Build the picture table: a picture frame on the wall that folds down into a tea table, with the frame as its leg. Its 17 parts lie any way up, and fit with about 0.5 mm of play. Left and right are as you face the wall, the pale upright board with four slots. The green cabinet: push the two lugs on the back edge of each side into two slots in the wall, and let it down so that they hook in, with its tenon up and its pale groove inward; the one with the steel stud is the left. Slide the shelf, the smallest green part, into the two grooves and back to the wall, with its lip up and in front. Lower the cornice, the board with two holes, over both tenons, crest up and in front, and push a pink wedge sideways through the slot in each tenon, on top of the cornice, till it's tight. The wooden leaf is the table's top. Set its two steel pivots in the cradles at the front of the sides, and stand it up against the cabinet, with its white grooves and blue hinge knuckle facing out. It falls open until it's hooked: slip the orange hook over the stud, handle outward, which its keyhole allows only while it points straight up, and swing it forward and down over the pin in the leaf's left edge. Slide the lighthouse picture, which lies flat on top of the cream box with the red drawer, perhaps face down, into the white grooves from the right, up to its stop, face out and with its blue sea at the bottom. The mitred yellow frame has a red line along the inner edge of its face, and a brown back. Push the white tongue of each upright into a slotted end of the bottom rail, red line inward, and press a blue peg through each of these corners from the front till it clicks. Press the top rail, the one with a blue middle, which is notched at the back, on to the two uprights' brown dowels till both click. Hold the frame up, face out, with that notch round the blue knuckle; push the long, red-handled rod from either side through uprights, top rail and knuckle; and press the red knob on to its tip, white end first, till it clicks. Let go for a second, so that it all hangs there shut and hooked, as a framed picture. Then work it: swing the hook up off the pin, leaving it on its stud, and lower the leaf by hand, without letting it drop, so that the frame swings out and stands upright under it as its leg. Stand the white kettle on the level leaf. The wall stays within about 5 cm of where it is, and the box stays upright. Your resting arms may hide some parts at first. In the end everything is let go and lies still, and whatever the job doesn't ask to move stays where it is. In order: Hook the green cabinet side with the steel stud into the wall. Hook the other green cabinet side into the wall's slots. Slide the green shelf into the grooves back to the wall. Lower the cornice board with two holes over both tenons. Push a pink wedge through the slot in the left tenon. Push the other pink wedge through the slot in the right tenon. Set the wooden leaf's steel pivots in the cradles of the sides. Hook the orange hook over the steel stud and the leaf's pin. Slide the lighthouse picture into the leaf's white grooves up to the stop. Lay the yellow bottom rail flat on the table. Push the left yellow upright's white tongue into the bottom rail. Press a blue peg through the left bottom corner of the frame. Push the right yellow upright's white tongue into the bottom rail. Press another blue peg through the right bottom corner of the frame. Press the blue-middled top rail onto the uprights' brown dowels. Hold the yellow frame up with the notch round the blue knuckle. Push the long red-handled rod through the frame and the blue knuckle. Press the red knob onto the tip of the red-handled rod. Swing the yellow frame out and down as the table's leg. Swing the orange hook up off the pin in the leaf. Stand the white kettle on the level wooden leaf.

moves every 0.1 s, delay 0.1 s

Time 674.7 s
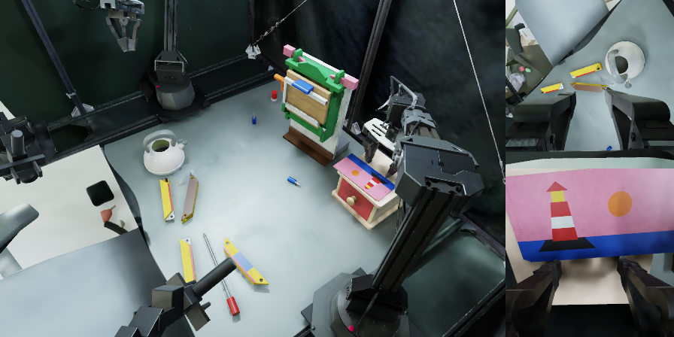C549 R580668395503600503444499583054 L419608443491589454489454412030

R482508497498497503500 L498496498
R482508497498496502500 L499495498
R483507497498496502500 L499496498
R483508497498496502500 L499496498
R483508497498497502500 L499496498
R483508497497497503500 L499496498
R483508497497497503500 L498495498
R483508497498496502500 L498496498
R484508498498496502500 L499496498
R483508497497496502500 L499497498
R483508497497496502500 L499496499
R484508497497497502500 L499496498
R484508498498497502500 L499497499
R484508498498497502500 L499497498
R484508498498497502500 L499496499
R484508497497497503500 L499497499
R484508497497496503500 L499497499
R484508498498496502500 L499497499
R484508498498497502500 L499497499
R484508498498497502500 L499496498
R484508498497496502500 L499497498
R484508497497497502500 L499498499
R485508497498497502500 L499497499
R484508498498497502500 L499498499
R484508497498497502500 L499497499
R484508497497497503500 L499498499
R482508497498497502500 L499498499
R479508497498496502500 L499498499
R477508497498497502500 L499498499
R474508496497496503500 L499498499
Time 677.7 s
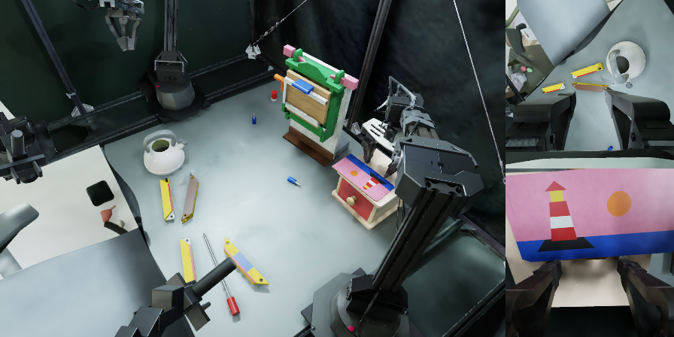C549 R579668395503600503444499583054 L419607443491588454489453412030

R474508496498496503500 L499498499
R474508496497496502500 L499498499
R476508496497496502500 L499498499
R479508496497497502500 L499498499
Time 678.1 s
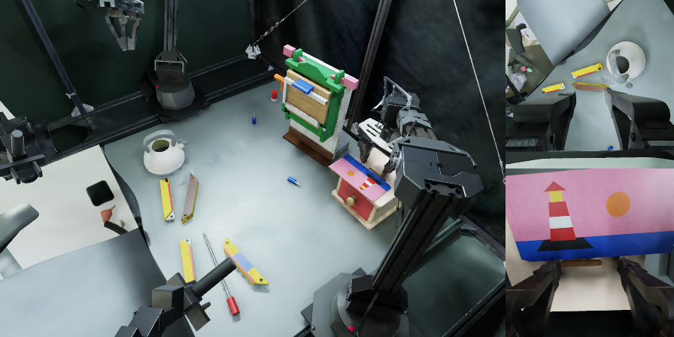C549 R576668395503600503444499583054 L419607443491588454489453412030

R481508496498496502500 L499498499
R483508496498496502500 L499498499
R483508496498496502500
R483508496497496502500 L499499498
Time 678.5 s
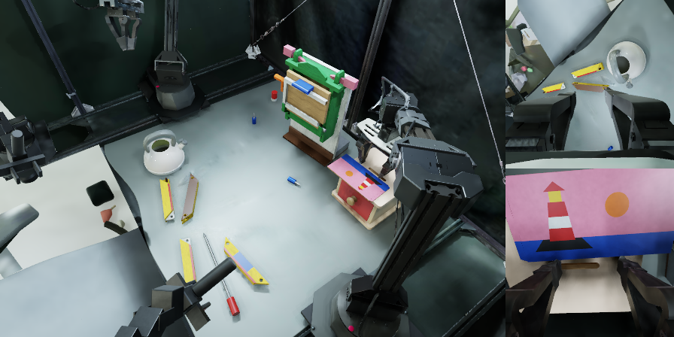C549 R576668395503600503444499583054 L419607443491588453489452413030

R484508496497497502500
R484508496497497502500
R484508496497496502500
R484508496497496502500
R484508496497496502500
R484508497498497502500
R484508497498497502500
R484508497498496502500
R484508496497497502500
R485508496497496502500
R485508496497496502500
R485507497498497502500
R485508497498497502500
R484507496498497502500
R485508496497496502500
R485508496497496502500
R489496497498497502500
R495484499499498501500
R499472500500499500500
R503464503502500499500
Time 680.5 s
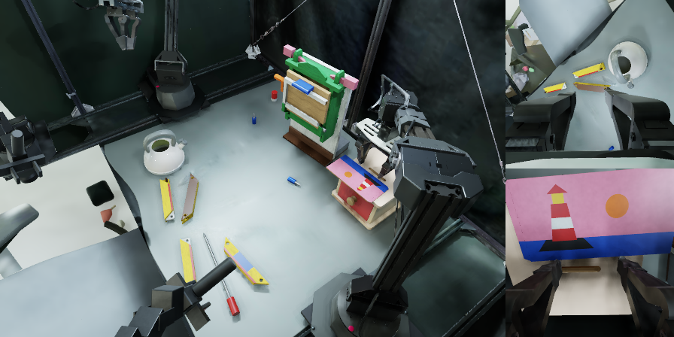C549 R575665394502600500444501583054 L419607442491588453489452413030

R485459496
R466458489
R456464485502498500494
R455471484502496500494
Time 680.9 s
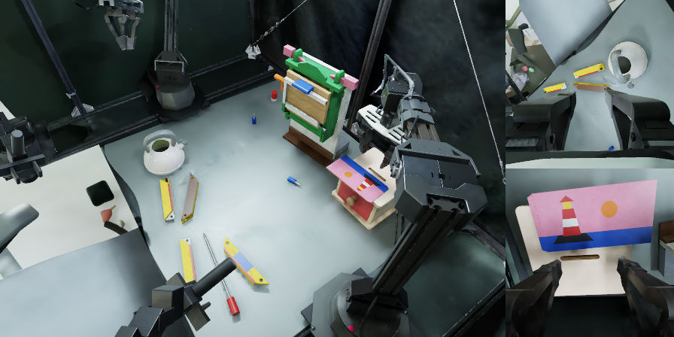C549 R569652391502600501446500584052 L419607442491588453489452413030

R459476482502497500500
R471485485
R471492480497495498494
R469495475494494495494
